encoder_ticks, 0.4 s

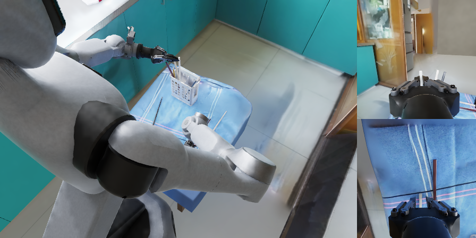R joints -20 56 -62 80 -76 13 -50, 444 -152 12, 35 1 -94, -3 100 0, 26. L joints 26 -61 6 -39 -38 -21 62, 627 128 258, 42 -90 -14, -90 -43 1, 7. Camera -116 -389 1136, 45 31 -84, 57 -82 0
1826,2687,1338,2960,1184,2190,1483,26,2344,1355,2115,1604,1618,1808,2757,7

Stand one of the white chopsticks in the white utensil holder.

1826,2686,1339,2958,1185,2192,1488,0,2339,1354,2116,1608,1619,1807,2765,25
